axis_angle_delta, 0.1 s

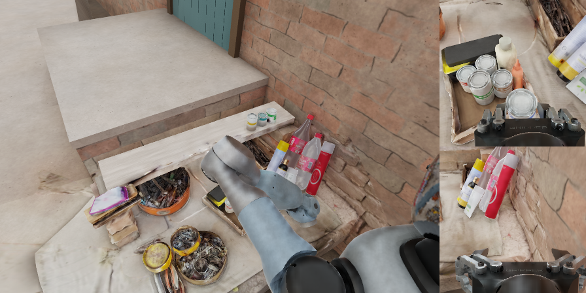R 303 -334 232, 79 21 -58, 26 -97 0, 104. L 485 122 129, 59 18 -78, 31 -95 2, 50. Camera -143 393 1099, 72 -7 -69, -8 -100 1

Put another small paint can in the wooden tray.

left position: 3.2 1.3 -1.4; rotation: 0.00 0.01 1.00 3.6; gripper: 3.7
